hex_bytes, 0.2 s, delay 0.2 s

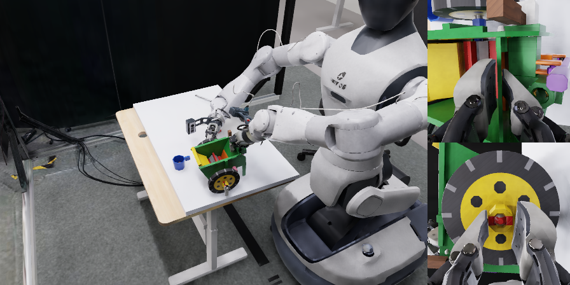R -24 893 1076, -21 7 -97, -3 100 8, 23. L 70 823 994, -48 76 44, 87 36 33, 4. Camera 971, 0 63 78, 100 0 0

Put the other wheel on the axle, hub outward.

803801805800800800FFF7EC8028027FF7F2801FFF
